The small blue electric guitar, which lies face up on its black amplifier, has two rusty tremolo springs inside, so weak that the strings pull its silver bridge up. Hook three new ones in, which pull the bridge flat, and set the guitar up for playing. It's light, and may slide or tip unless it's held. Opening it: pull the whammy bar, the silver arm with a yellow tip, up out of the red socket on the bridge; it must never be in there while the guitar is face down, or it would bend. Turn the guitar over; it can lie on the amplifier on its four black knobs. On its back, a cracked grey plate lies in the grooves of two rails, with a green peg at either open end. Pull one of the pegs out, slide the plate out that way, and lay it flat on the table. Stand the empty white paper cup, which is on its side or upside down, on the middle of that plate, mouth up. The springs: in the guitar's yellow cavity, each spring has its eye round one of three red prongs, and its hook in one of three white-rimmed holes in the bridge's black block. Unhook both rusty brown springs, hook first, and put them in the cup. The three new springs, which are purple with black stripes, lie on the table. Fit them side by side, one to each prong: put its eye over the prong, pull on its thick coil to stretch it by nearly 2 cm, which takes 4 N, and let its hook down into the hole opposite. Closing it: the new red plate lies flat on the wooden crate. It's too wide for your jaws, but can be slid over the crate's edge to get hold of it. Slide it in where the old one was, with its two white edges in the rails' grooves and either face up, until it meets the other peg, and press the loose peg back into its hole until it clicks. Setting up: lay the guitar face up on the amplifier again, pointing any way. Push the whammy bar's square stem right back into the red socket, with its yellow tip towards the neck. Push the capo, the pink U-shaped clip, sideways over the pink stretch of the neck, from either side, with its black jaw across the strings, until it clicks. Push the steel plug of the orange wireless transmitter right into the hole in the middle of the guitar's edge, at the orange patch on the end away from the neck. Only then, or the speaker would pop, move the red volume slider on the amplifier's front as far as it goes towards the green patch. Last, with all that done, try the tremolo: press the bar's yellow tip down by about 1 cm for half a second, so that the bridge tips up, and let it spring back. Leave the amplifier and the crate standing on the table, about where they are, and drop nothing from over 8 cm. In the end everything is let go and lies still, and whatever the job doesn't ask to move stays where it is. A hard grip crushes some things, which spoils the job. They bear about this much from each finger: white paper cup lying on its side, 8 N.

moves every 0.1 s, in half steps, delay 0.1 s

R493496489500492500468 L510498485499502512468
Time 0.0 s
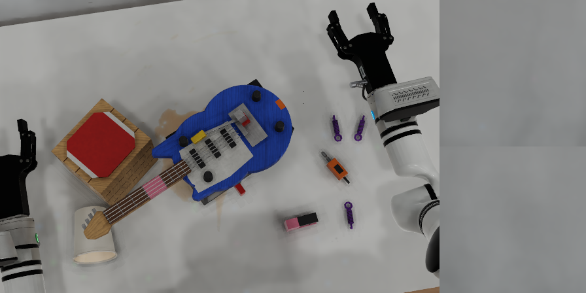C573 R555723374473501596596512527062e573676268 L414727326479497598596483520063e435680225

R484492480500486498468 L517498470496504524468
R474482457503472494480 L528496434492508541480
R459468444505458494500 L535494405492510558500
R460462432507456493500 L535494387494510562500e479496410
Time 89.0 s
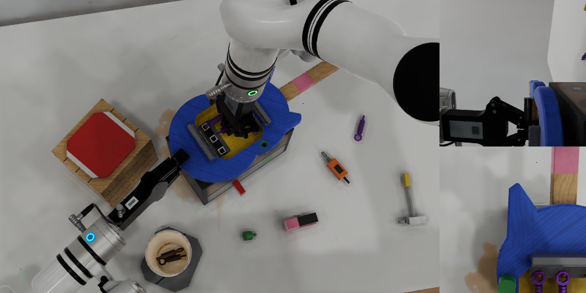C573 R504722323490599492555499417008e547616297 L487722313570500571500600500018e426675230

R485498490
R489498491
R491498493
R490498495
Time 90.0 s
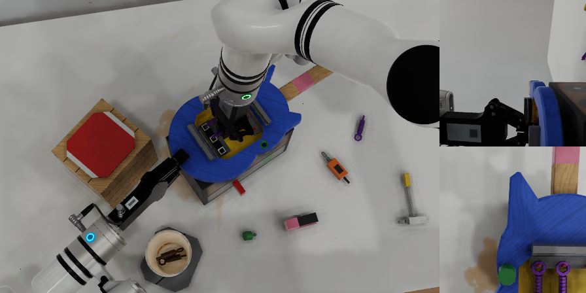C573 R502722322490599492556499417008e546616297 L487722313570500571500600500018e426675230

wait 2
R500502500502500496493
R500502502507502493493
R502504502509500489493
R502504502507498487493
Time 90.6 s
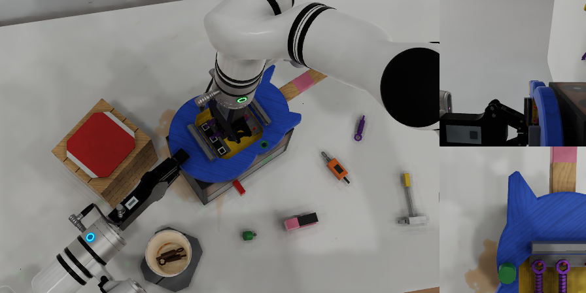C573 R502722322493600495555500416008e544615296 L487722313570500571500600500018e426675230

R504504502505498490493
R506502505505500492493
R507502507507500493493
R506502505505500492493
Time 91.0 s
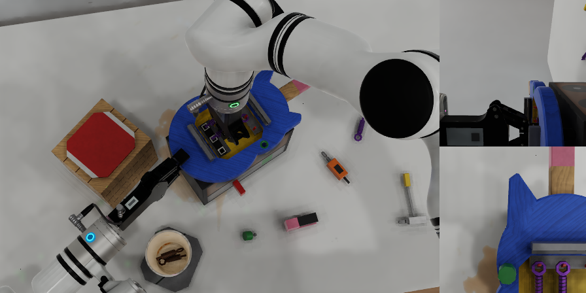C573 R503723322499600498555499417008e540615294 L487722313570500571500600500018e426675230

R506502505505498492493
R506502505505500492493
R504502502
R504500502
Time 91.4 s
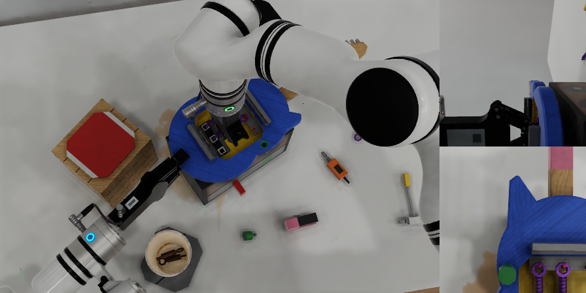C573 R503724322503600501555499417008e538615293 L487722313570500571500600500018e426675230

R506500505
R506500505
R506500505
hold
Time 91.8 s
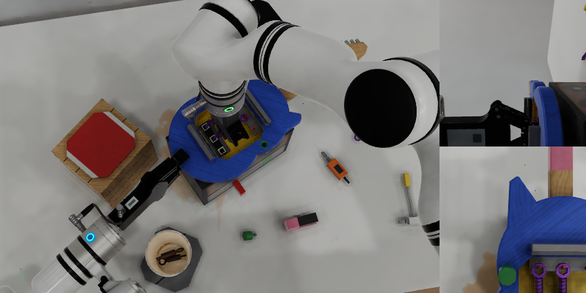C573 R503724322503600501555499417008e537615293 L487722313570500571500600500018e426675230

hold
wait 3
R500500500500500500514
R500500500500500500510
R502500500502500500507
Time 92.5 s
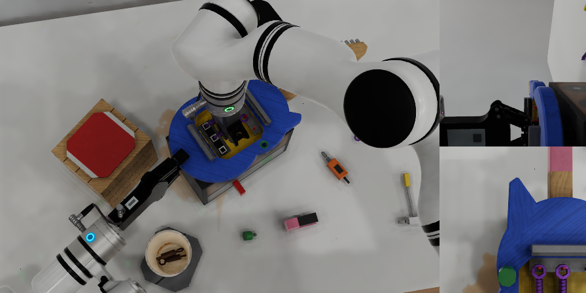C573 R503724322503600501555499417014e537615293 L487722313570500571500600500018e426675230

hold
R504498504
R502500504
R502484502
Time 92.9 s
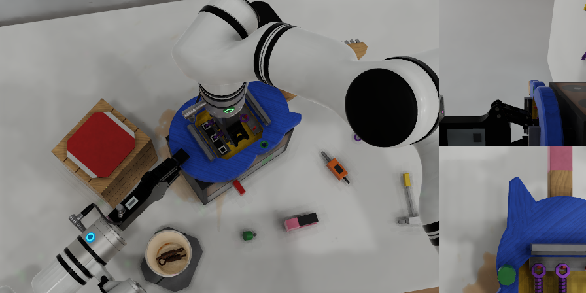C573 R503724322503600502555500417017e538614293 L487722313570500571500600500018e426675230

R502470500
R519454508502524500500
R539446514504546502500
R566448526506568503500
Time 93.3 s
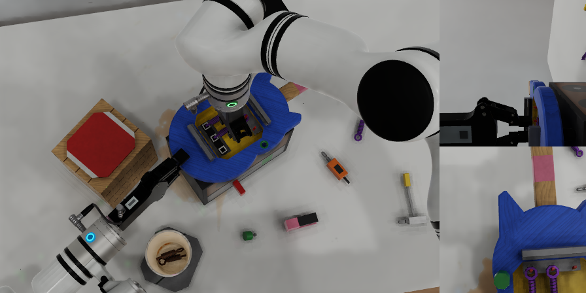C573 R506717323504600502545500411017e540609293 L487722313570500571500600500018e426675230

R579454534508586505500
R591474535510590505500
R593488535510590505500
R593512531507590507500
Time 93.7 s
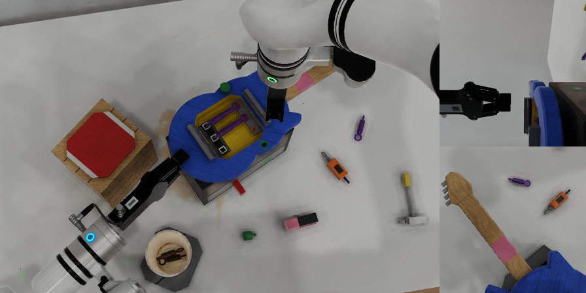C573 R523711329504600505483506402017e551599294 L487722313570500571500600500018e426675230

R591528531507590507500
R586548522505590507500
R580560520507588509500
R577576516505584509500
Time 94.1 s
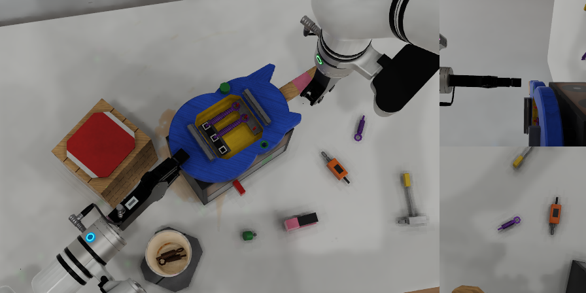C573 R541717336504600509424509435017e559599295 L487722313570500571500600500018e426675230

R575582513505584507500e510550517
R569588513505582507500e508560517
R563590512505578509500
R559580510505568509500
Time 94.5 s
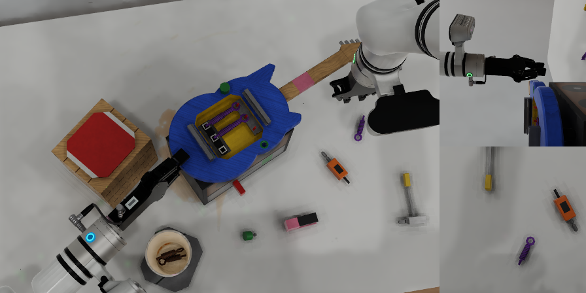C573 R556733340504599511400505492017e562609298 L487722313570500571500600500018e426675230

R554570503503558506500
R534548501504538504500
R520530498502520502500
R508514499500508502500
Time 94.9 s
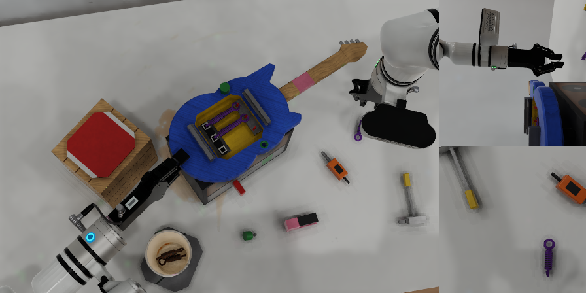C573 R565745341505599513404501528017e566619300 L487722313570500571500600500018e426675230

R504506500e512506499
hold
R504500498
R504500498
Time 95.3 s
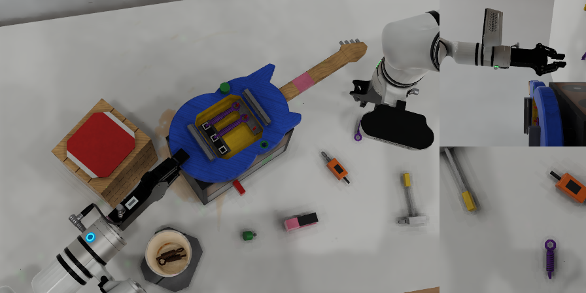C573 R566746342504599513404500529017e567621300 L487722313570500571500600500018e426675230

hold
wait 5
R495512491
R492524481
R489542467500500500500
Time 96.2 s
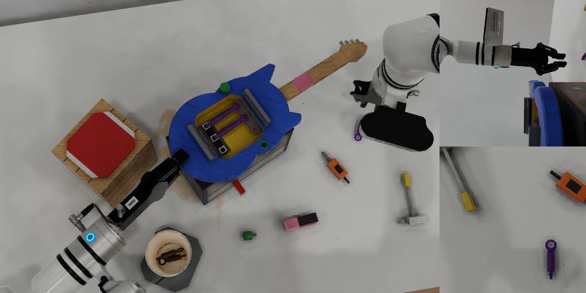C573 R566747341504599513405500530017e567621300 L487722313570500571500600500018e426675230

R486552460
R489550469
R494542483
R498528496
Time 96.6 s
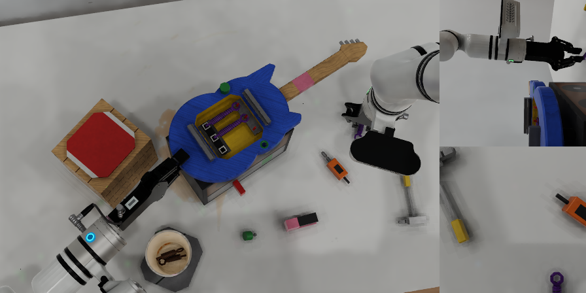C573 R564756335504599513405500531017e564626300 L487722313570500571500600500018e426675230

R500518498
R500510500
R498504498
R496502498
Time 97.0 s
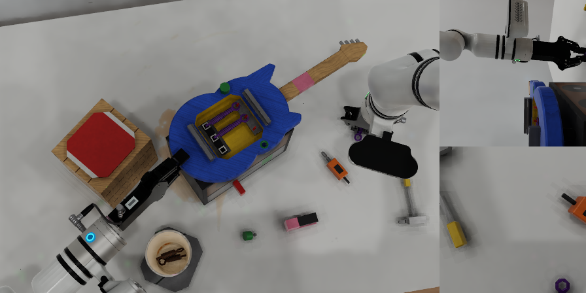C573 R564759335504599513405500531017e564630299 L487722313570500571500600500018e426675230

hold
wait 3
R500500500500500500483
R500500500502500500483
R500500500502500500493
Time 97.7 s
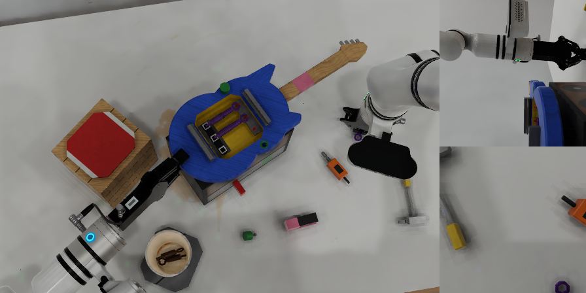C573 R564760335504599513405500530008e564630299 L487722313570500571500600500018e426675230

R500500500500500500493
R502500500500500500493
R500486500
R500474500
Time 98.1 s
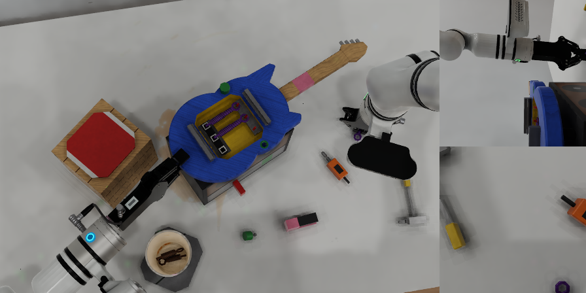C573 R563759335504599513405500530008e564629299 L487722313570500571500600500018e426675230

R493454505500488498493
R485440505498474498493
R466422501496448500493
R452410497494428499493
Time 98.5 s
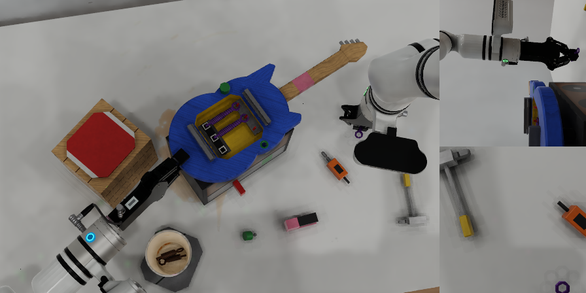C573 R561750334503599512401501514008e564620300 L487722313570500571500600500018e426675230

R450402499496424500493
R448398499496422500493
R448398497498420502493
R448400497498418502493
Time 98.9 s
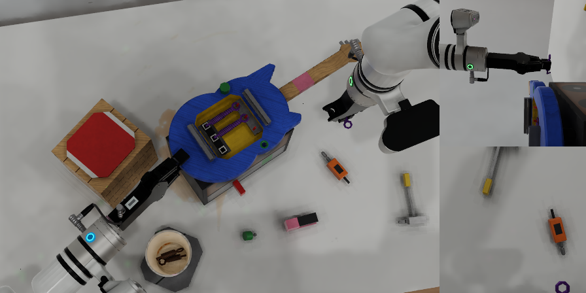C573 R549731332497600507410500456008e567606298 L487722313570500571500600500018e426675230

R446410493498416502493
R437418490500414504493
R427438483499416506493
R418452476499416506493
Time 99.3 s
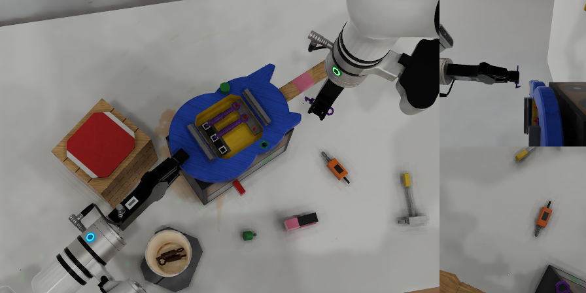C573 R536714329491600501457497410008e569599295 L487722313570500571500600500018e426675230

R411476467501414506493
R407496465501410506493
R425518469499414506493
R440534476499422508493
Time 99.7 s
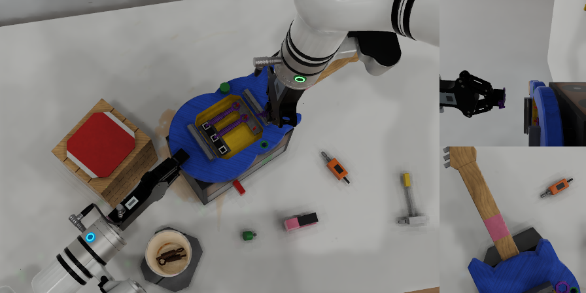C573 R517709323487599495522498403008e563601296 L487722313570500571500600500018e426675230

R466542483497446506493
R481540486498468502493
R495532493498486500493
R498524496
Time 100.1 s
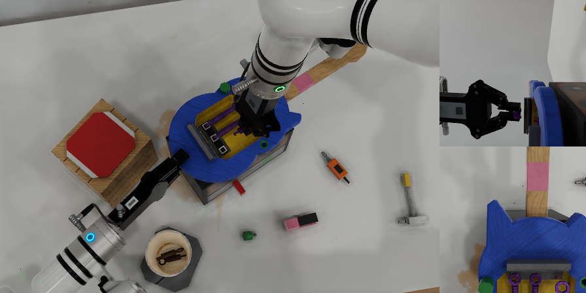C573 R510716320486599490556499417008e558609298 L487722313570500571500600500018e426675230

R500514498
R500506498
hold
hold
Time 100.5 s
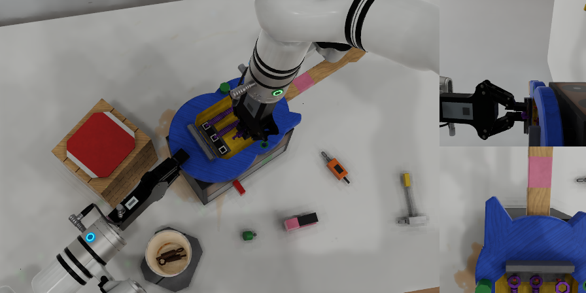C573 R510718320486598489556499417008e557611299 L487722313570500571500600500018e426675230

hold
R502506502
R502508502502500498493
R502512500504500496493
R498512498
